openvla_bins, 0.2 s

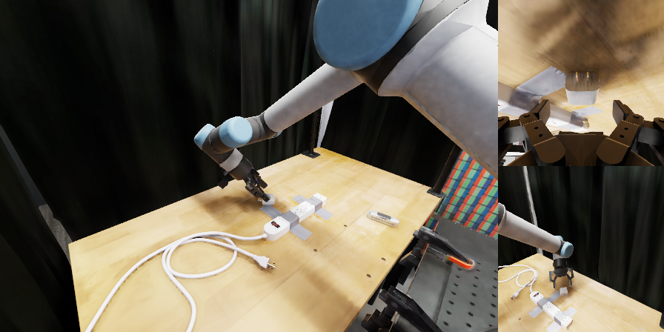R 58 91 748, 68 64 36, -4 -45 89, 75. Camera 465, 3 -89 -45

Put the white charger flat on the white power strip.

129 131 130 129 128 128 186
